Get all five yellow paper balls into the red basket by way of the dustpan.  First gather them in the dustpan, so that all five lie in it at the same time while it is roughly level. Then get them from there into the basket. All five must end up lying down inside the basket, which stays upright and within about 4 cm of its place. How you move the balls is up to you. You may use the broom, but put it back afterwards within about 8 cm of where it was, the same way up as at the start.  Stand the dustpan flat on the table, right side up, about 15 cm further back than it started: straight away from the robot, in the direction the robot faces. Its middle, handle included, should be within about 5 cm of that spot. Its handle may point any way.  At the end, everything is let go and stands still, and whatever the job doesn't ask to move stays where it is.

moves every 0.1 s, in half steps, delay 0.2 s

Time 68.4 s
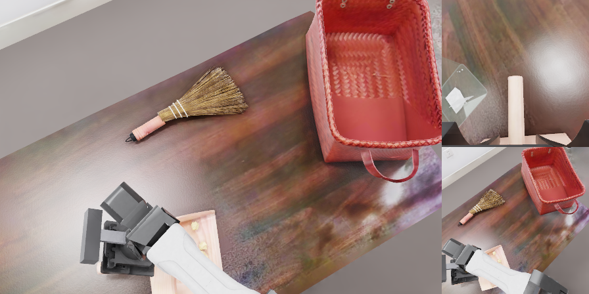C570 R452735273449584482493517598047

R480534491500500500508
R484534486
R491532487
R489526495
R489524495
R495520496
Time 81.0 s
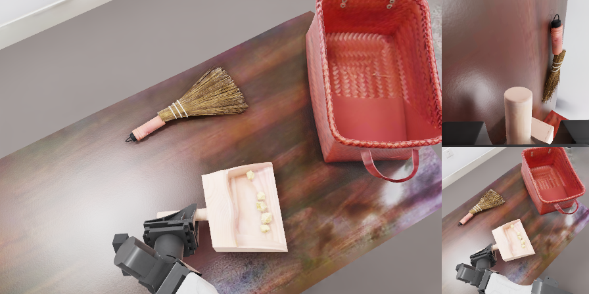C570 R482736300501561579486421560022

R498462508512502503490
R497468507508500502490
R498482504
R499496502
R501502498
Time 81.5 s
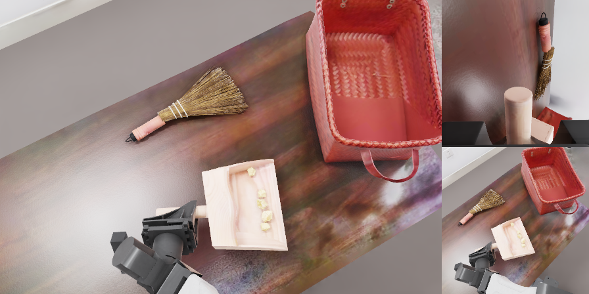C570 R481731301501556583488418556022

hold
hold
hold
hold
R498500504
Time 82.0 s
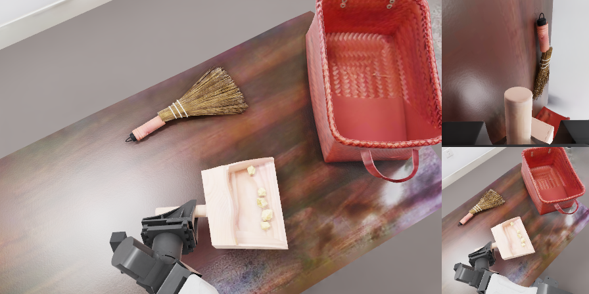C570 R481731302501556583487418556022

R496494518
R492484540497502501490
R488472567495504502490
R494468597491506500490
R503470614489504499490
R512468629487502498490
R524462642488498497490
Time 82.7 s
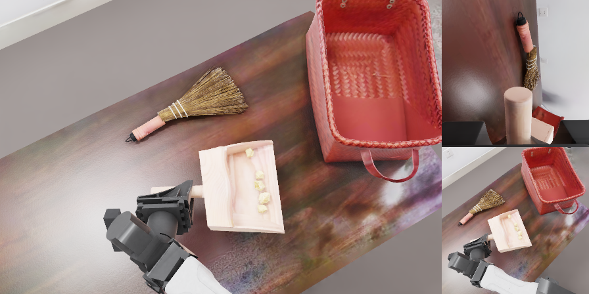C570 R480723313503556583491418556022

R536456652490496498490
R553454655492496498490
R567454653494494499490
R579456646496494498490
R587460634496492498490
